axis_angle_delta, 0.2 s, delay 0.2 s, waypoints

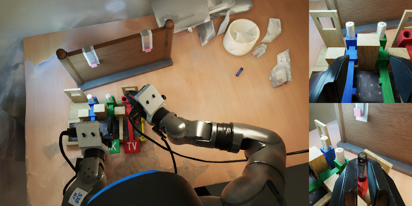R 331 -48 109, 87 41 -26, 42 -91 -1, 9. L 306 53 84, 86 -32 -40, -34 -94 1, 50. Camera 90 -14 687, 32 -14 -94, -40 -92 0

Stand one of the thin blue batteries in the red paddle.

right position: 0.5 -0.4 -1.2; rotation: 0.27 0.96 0.04 3.6; gripper: 0.0
left position: -0.1 0.1 0.1; rotation: 0.25 -0.35 0.90 0.3; gripper: 5.0
